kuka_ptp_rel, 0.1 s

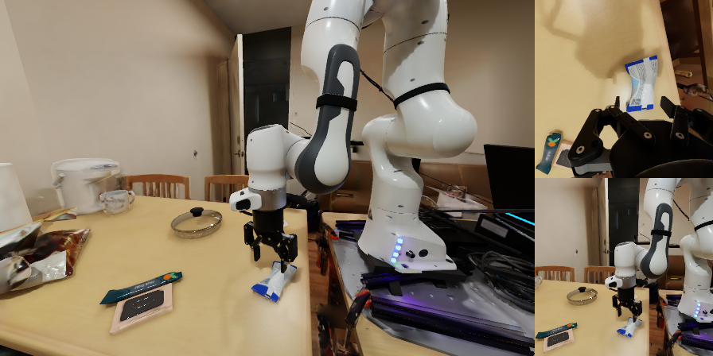R joints 16 7 3 -163 -1 168 -45, 327 118 60, -4 -2 -100, -91 42 3, 80. Camera 274 512 388, 15 -96 -23, -99 -16 1

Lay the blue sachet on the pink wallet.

PTP_REL {A1 0.12, A2 0.55, A3 -0.22, A4 -0.25, A5 -0.87, A6 0.79, A7 0.61}
GRIP(80.3)
